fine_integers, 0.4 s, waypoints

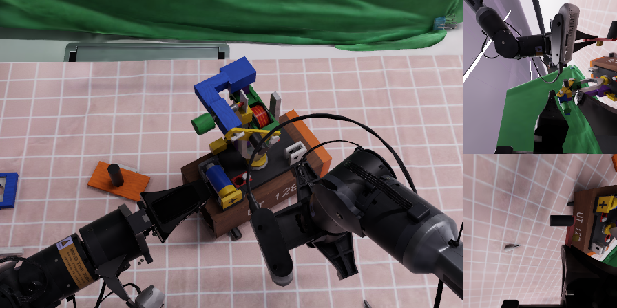R 304 -82 130, 21 6 -97, 89 39 22, 6. L 289 62 249, 52 -86 3, 31 16 -94, 38. Camera -1 14 861, 49 1 -87, 3 -100 0
30367,-8177,12980,16342,24978,2600,557,28882,6197,24870,-1736,18334,-17058,3794

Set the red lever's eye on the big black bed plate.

28967,-7750,18843,17225,23274,5377,0,24330,3370,22652,408,18527,-15844,3862
